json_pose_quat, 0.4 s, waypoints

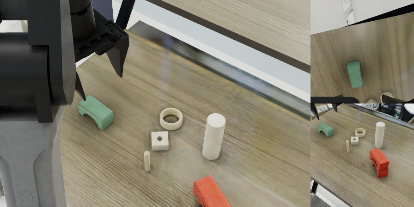R 301 194 88, 6 3 -100, 98 -21 5, 73. Camera -40 -176 610, 52 39 -76, 60 -80 0
{"arm": {"position": [0.301, 0.194, 0.088], "rotation": [0.008, 0.778, 0.627, 0.032], "gripper": 0.073}}

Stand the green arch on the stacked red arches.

{"arm": {"position": [0.295, 0.205, 0.071], "rotation": [0.002, 0.731, 0.683, -0.004]}}
